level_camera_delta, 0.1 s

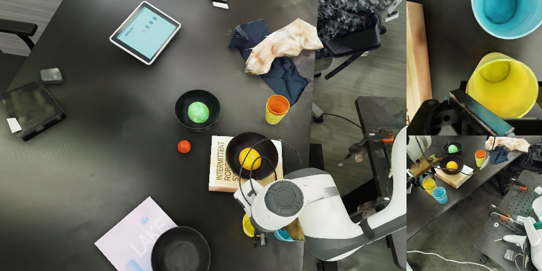R 156 892 150, -1 100 3, -6 3 -100, 80. Camera 976, 0 90 44, 100 0 0

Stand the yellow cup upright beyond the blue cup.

R497505497497501499460
